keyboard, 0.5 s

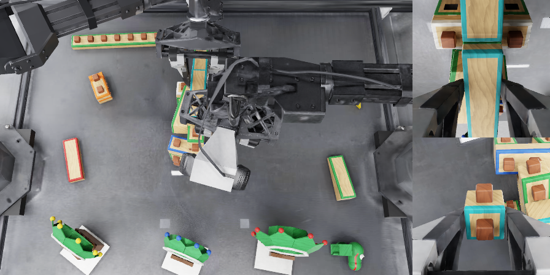R 38 612 189, 1 100 0, -97 1 25, 31. L -13 672 318, -1 89 -45, 100 -1 -4, 31. Camera 806, 0 96 29, 100 0 0

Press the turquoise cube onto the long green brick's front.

R> r1 x31 L> d9 r24 s10 i9 e7 l1 x31
